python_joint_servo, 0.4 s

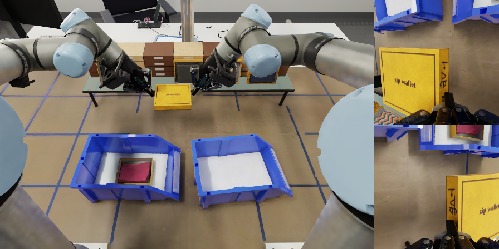R joints 97 -74 95 -116 -58 -173, 564 -27 238, -1 53 -85, -1 85 53, 0. L joints -87 -102 -100 -70 57 183, 561 126 234, 1 -56 -83, -1 83 -56, 0. Camera 0 0 759, 62 0 -78, 0 -100 0
right.servo_j([1.689, -1.288, 1.653, -2.017, -1.020, -3.011])
right.gripper.move(0.000)
left.servo_j([-1.520, -1.777, -1.747, -1.214, 0.994, 3.200])
left.gripper.move(0.000)

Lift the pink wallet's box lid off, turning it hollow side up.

right.servo_j([1.510, -1.150, 1.544, -1.909, -0.769, -3.232])
left.servo_j([-1.541, -1.989, -1.564, -1.186, 0.773, 3.187])
